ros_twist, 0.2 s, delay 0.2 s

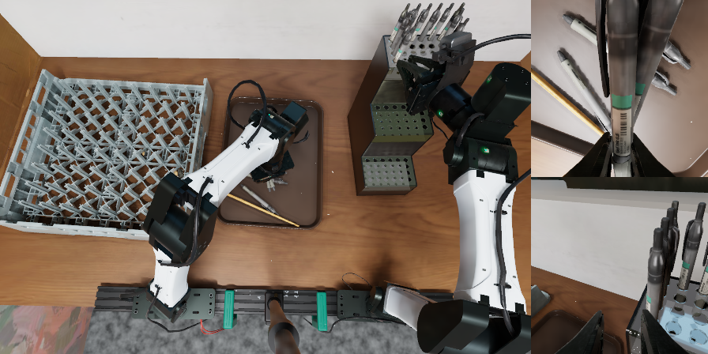R 434 -236 393, 87 45 -21, 44 -89 -8, 21. L 314 23 110, 0 4 -100, 37 -93 -4, 10. Camera 24 19 906, 34 1 -94, 2 -100 -1

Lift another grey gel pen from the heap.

right_twist: {linear: {x: -0.087, y: 0.088, z: -0.082}, angular: {x: 0.62, y: 0.51, z: 0.11}}
right_gripper: {position: 0.026}
left_twist: {linear: {x: -0.003, y: -0.021, z: 0.104}, angular: {x: -0.11, y: -0.21, z: -0.81}}
left_gripper: {position: 0.000}
